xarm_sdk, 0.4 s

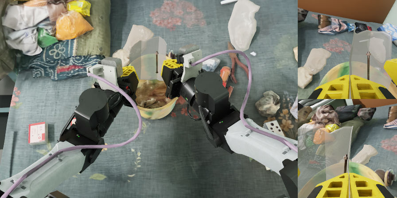R 377 4 187, 79 58 -21, 51 -81 -29, 0. L 354 97 194, 90 -39 -19, -32 -90 31, 0. Camera 1 7 875, 37 6 -93, 3 -100 -5
right.set_servo_cartesian([376.5, 4.0, 187.0, -126.1, -69.0, -19.7])
right.set_gripper_position(2)
left.set_servo_cartesian([354.4, 97.0, 193.6, 122.0, -68.7, 36.4])
left.set_gripper_position(3)

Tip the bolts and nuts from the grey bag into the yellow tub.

right.set_servo_cartesian([380.3, 15.1, 199.0, -158.8, -69.2, 9.6])
right.set_gripper_position(0)
left.set_servo_cartesian([358.9, 107.0, 189.2, 103.8, -59.7, 51.6])
left.set_gripper_position(0)
